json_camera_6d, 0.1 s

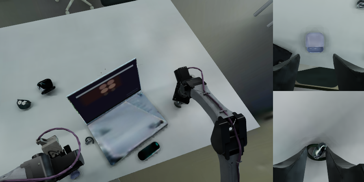R 235 55 965, 9 17 98, 94 30 -14, 33. L -290 323 733, -18 16 97, 86 -46 23, 61. Camera 895, 1 -47 -88
{"right": {"position": [0.235, 0.055, 0.965], "rotation": [0.315, -0.939, 0.135, 0.945, 0.297, -0.138], "gripper": 0.033}, "left": {"position": [-0.290, 0.323, 0.733], "rotation": [-0.479, -0.876, 0.056, 0.860, -0.455, 0.231], "gripper": 0.061}}

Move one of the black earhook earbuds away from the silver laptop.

{"right": {"position": [0.240, 0.052, 0.966], "rotation": [0.312, -0.943, 0.116, 0.944, 0.294, -0.147], "gripper": 0.026}, "left": {"position": [-0.289, 0.323, 0.733], "rotation": [-0.481, -0.875, 0.056, 0.859, -0.457, 0.233], "gripper": 0.062}}
